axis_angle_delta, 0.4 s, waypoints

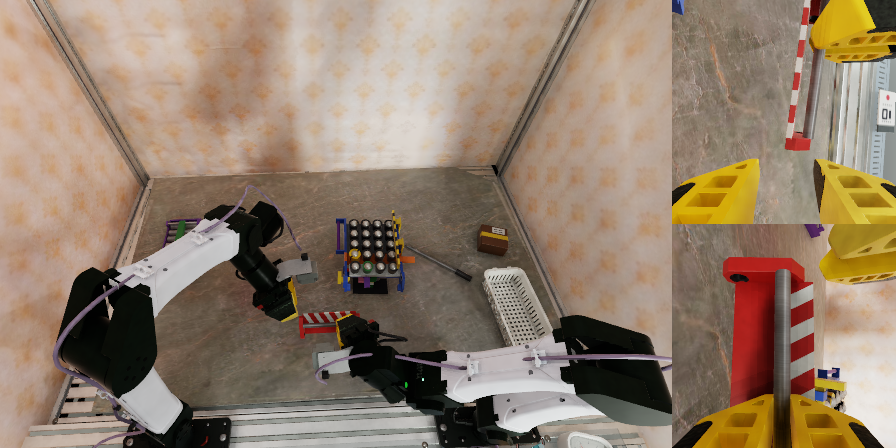R 179 -21 123, 78 47 -42, 45 5 89, 9. L 212 80 145, -30 -50 -81, -91 -9 40, 33. Camera -119 16 833, 62 -4 -78, -5 -100 2

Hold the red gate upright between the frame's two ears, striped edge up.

right position: 0.0 0.0 0.1; rotation: 0.77 -0.63 0.01 0.2; gripper: 0.0
left position: -0.9 -2.1 0.3; rotation: -0.53 0.36 -0.77 7.8; gripper: 3.3
